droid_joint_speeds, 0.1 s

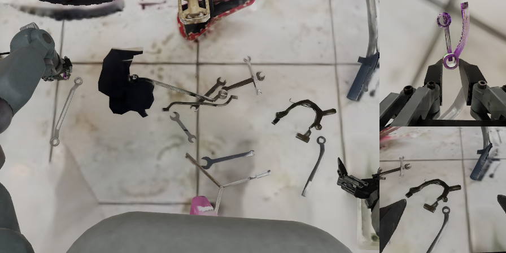R joints -117 61 48 113 30 -7 -11, 309 -378 234, 82 9 -57, 12 -99 1, 101. L joints 15 -58 46 -29 -113 39 -24, 546 430 17, 15 5 -99, 49 -87 3, 18. Camera 103 15 1196, 25 2 -97, 7 -100 0

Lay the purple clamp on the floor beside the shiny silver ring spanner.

[0.00, 0.00, 0.00, 0.00, 0.00, 0.00, 0.00, 0.00, 0.00, 0.00, 0.00, 0.00, -0.01, 0.00, 0.00, 1.00]
